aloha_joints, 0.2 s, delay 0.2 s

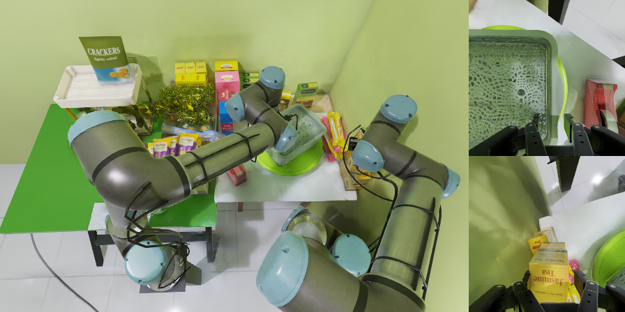R joints 51 -119 129 -113 -95 -22, 331 -433 236, 12 -20 -97, 31 94 -16, 66. L joints 37 -73 93 -110 -90 -86, 462 -87 179, 0 0 -100, -55 84 0, 39. Camera -83 43 1013, 48 -1 -88, -3 -100 -1
[0.648, -1.280, 1.628, -1.922, -1.574, -1.498, 0.45, 0.886, -2.073, 2.254, -1.974, -1.659, -0.382, 0.75]

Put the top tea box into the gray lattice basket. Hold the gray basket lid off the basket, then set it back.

[0.649, -1.279, 1.631, -1.928, -1.575, -1.497, 0.00, 0.885, -2.068, 2.253, -1.974, -1.660, -0.383, 0.40]
